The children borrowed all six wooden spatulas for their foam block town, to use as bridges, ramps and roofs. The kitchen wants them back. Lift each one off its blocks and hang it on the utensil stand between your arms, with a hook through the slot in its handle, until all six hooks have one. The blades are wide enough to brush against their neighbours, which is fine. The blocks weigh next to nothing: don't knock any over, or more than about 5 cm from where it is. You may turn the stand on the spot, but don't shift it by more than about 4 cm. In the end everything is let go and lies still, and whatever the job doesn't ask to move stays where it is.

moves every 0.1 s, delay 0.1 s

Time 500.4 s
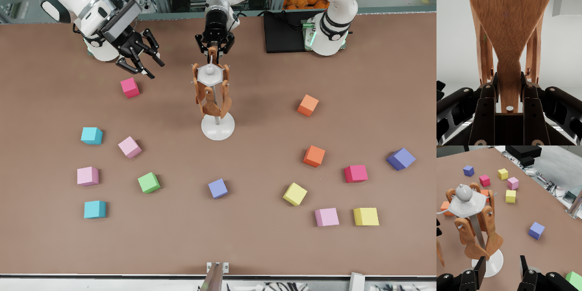C572 R448669361560571462449496414049e313609449 L487683380494500400600499494026e573652525

L501500504
L501500503
hold
hold
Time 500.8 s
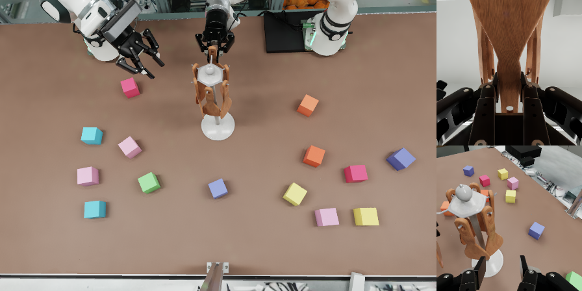C572 R448669361560571462449496414049e313609449 L487683381493500400600499493026e573652525

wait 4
L500500497
L499500495
L499500493500500498490
L499500491
L498500489
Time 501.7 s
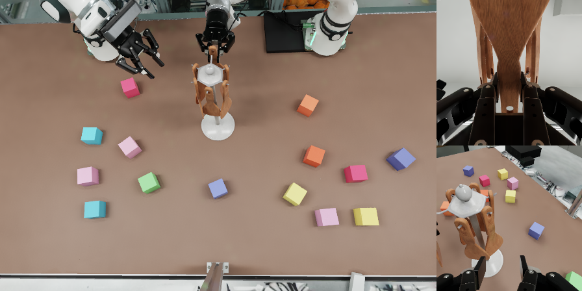C572 R448669361560571462449496414049e313609449 L488682381494500400600499494026e573652525

L497501488501500497490
L496501490
L495502492
L494502495
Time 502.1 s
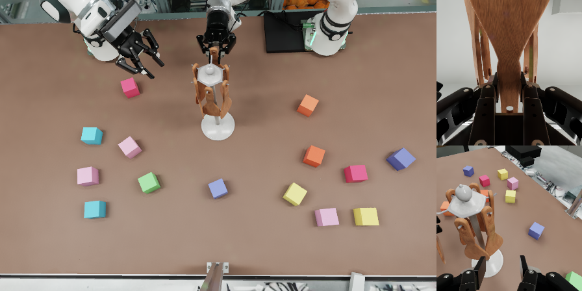C572 R448668361560570462449496414049e313609449 L489682379494499400600498494026e572652525

L493502496
L493502496
L493502496
L494501496
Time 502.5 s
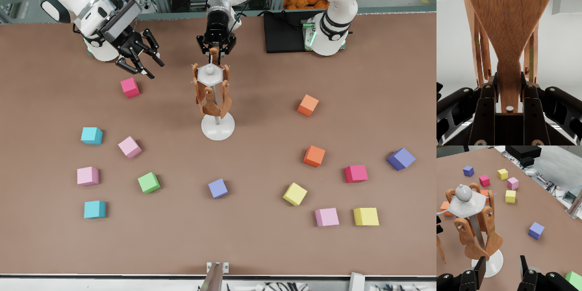C572 R448668361560570462449496414049e313609449 L488683378494500400600498494026e572652524

L495501497
L496500498
L497500499
L499501501
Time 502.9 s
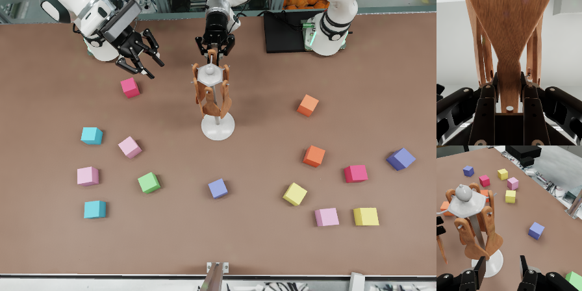C572 R448668361560570462449496414049e313609449 L487682377493500400600496493026e571652523

hold
L501502501
L501502501
L501502501
L501502501
L501502501
L501502501
L502501501
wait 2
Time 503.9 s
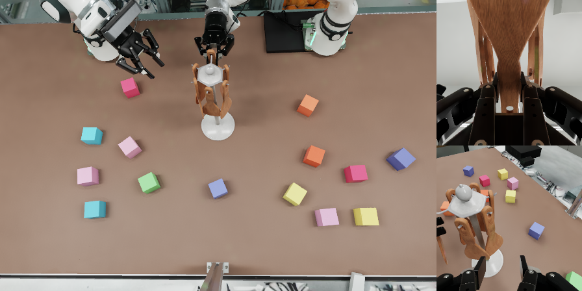C572 R448669361560570462449496414049e313609449 L487683377493501400600496493026e571652523

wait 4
L502501499
L502501497
L502501494501500499490
L503502492
L502502490501501497490
L501502489501501497490
L500503488501501497490
L499503488500501497490
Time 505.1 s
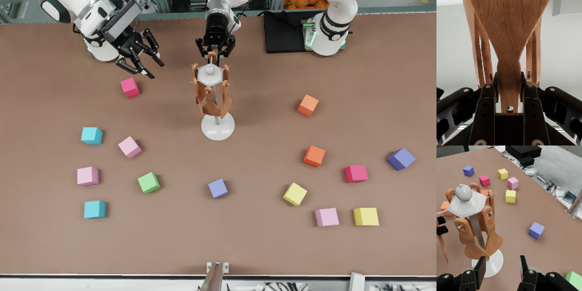C572 R448669361560570462449496414049e313609449 L488684376494502400600495494026e570652523

L498504489500501497490
L498504490
L497503492
L497502493
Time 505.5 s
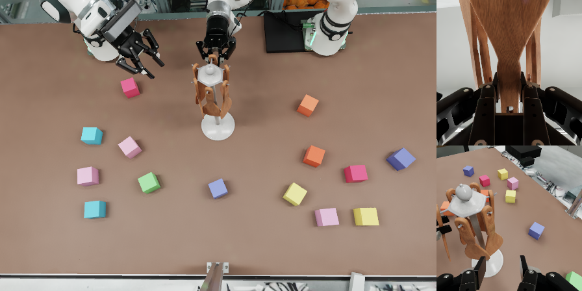C572 R448669361560570462449496414049e313609449 L488685374494503400600494493026e569652522

L497501494
L497501494
L497501494
L497501495
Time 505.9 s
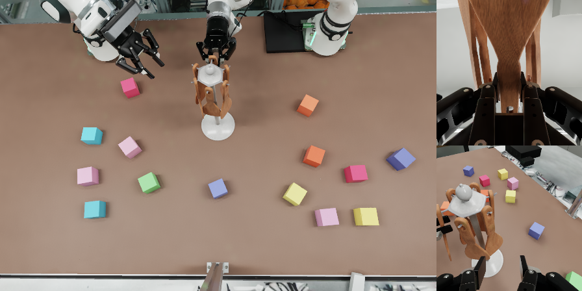C572 R448669361560570462449496414049e313609449 L488685374493503400600493493026e569652522

L497500497
L496499499
L496498501
L497498501
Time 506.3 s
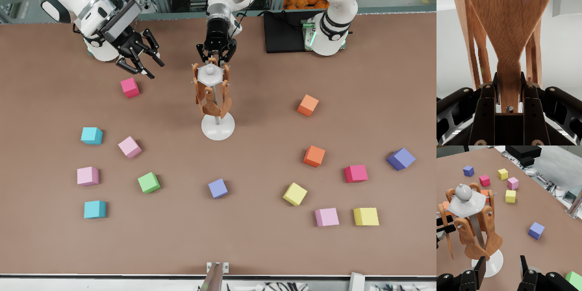C572 R448669361560570462449496414049e313609449 L488685373493503400599492493026e568652521

L498498501
hold
hold
hold
L501499500499500501521
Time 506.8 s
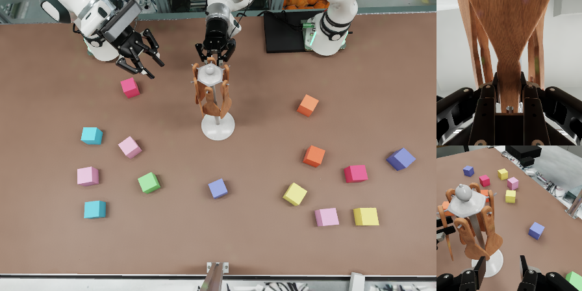C572 R448669361560570462449496414049e313609449 L487685373493503400599492493026e568652521

L501499500499500501521
L501499500499500501521
L501499500499500501515
hold
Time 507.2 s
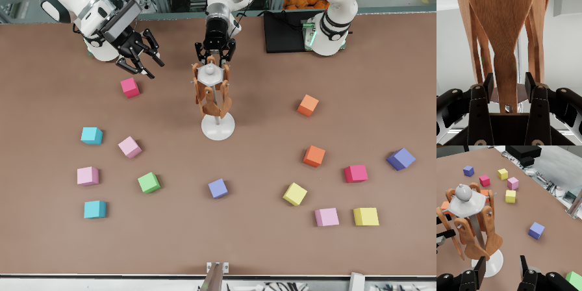C572 R448669361560570462449496414049e313609449 L487685373493503400599492493047e568652521

hold
hold
hold
hold
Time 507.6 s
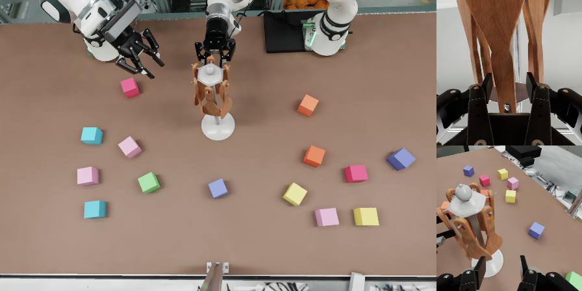C572 R448669361560570462449496414049e313609449 L487685373493502400599493493047e568653521

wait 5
L501501505
L502501510
L503500521
L504500531
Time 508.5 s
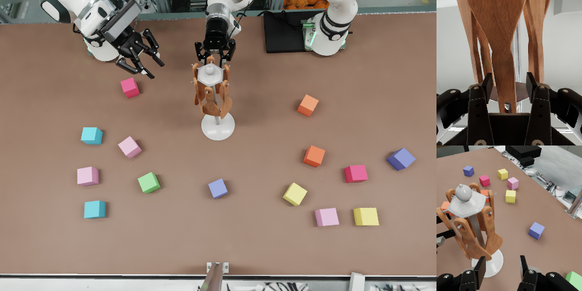C572 R448669361560570462449496414049e313609449 L487685374492501400599493492047e569653522

L507500542
L510500545
L512502542
L513505536504497500500
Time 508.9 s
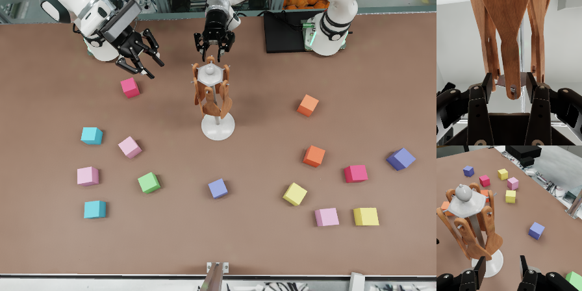C572 R448669361560570462449496414049e313609449 L485683385490497401599492490047e575653526

L513508528505497499500
L513510522506496499500
L513511518507496499500
L512511515507496498500
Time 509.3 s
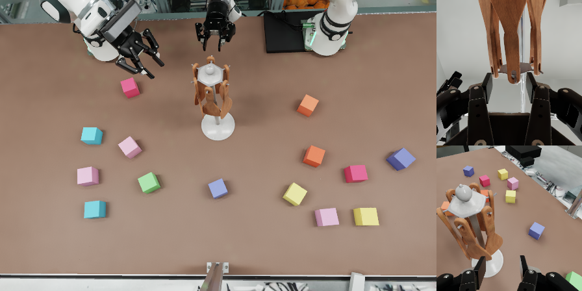C572 R448669361560570462449496414049e313609449 L486682392489495401599494489047e581653530

L512512512507496498500
L512512511507496497500
L512512512507496497500
L511512513507496497500
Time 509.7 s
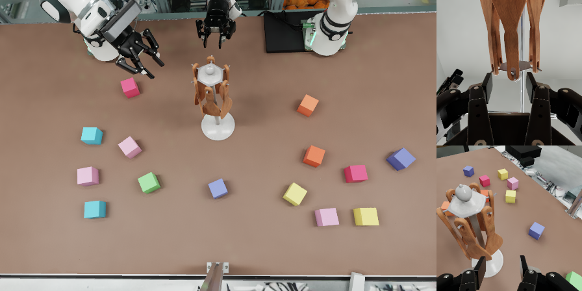C572 R448669361560570462449496414049e313609449 L486681394489495401599494489047e583652531

L511512514507496497500
L511512511507496497500
L511512509507496497500
L511512506507496497500
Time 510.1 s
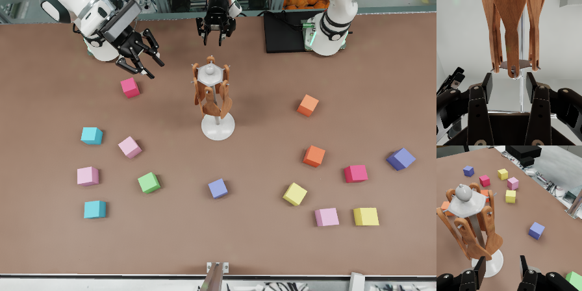C572 R448669361560570462449496414049e313609449 L486681397489495401599495489047e584652531

L511512505507495496500
L511512504507495496500
L510512504507496496500
L507511505506497497500
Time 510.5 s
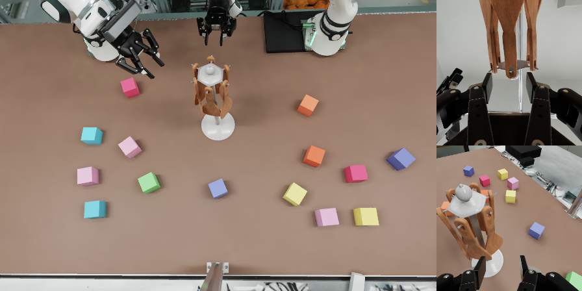C572 R448669361560570462449496414049e313609449 L488682397491497400599494491047e585651531

L505509504505498497500
L503506502504499498500e503486495
L502503500
hold
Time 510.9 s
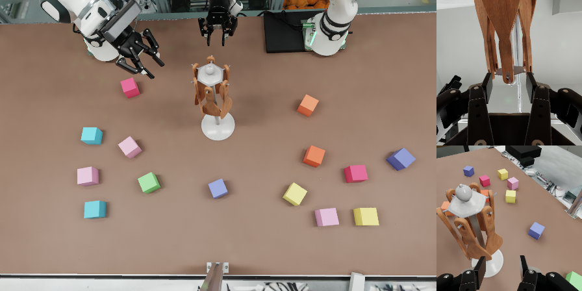C572 R448669361560570462449496414049e313609449 L489685398493503400599492493047e586647530

L500498499
L499496499
L498495499
L498495499
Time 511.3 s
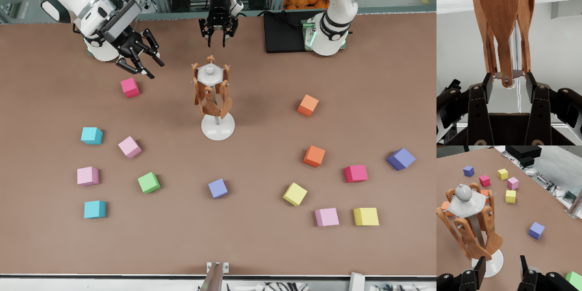C572 R448669361560570462449496414049e313609449 L490685398493504400599492493047e586645529

L498495499
L498495499
L498495499
L498495500
L498496500
L498496500
L498497500
L498498500
L498499500
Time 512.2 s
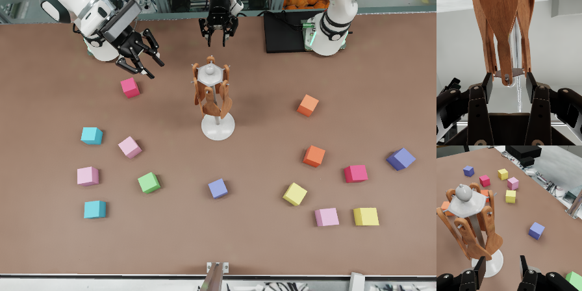C572 R448669361560570462449496414049e313609449 L490685398493503400599492493047e586646529

L498500500
L498500501
L498501501
L498502501
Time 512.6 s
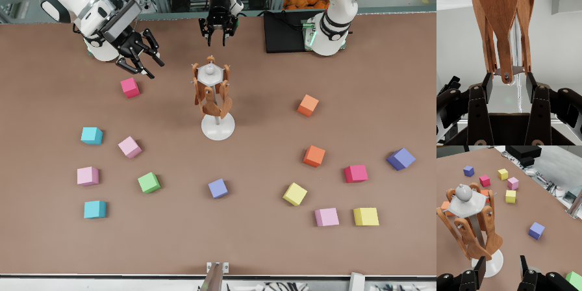C572 R448669361560570462449496414049e313609449 L489684398493501400599491493047e586647530

L498502500
L499502500
hold
hold
hold
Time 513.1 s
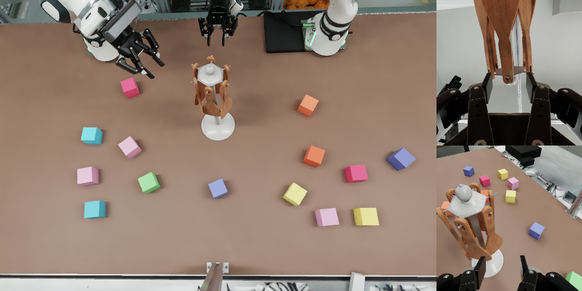C572 R448669361560570462449496414049e313609449 L489684398492502400599492492047e586647530

hold
hold
hold
hold
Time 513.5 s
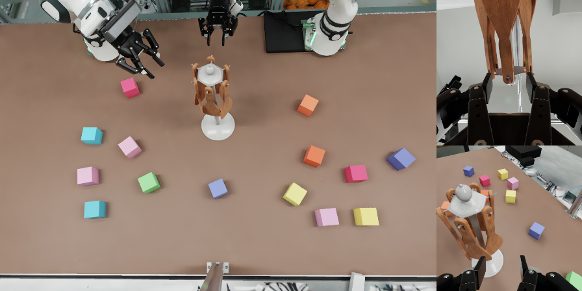C572 R448669361560570462449496414049e313609449 L489684398492502400599492492047e586647530

hold
hold
hold
hold
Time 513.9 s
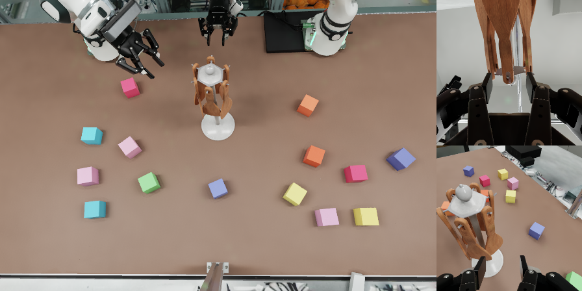C572 R448669361560570462449496414049e313609449 L489684398492502400599492492047e586647530

hold
hold
hold
hold
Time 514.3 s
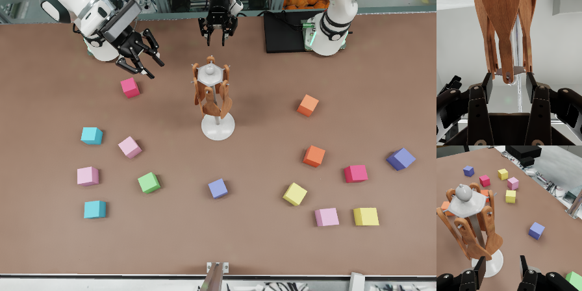C572 R448669361560570462449496414049e313609449 L489684398492502400599492492047e586647530

done
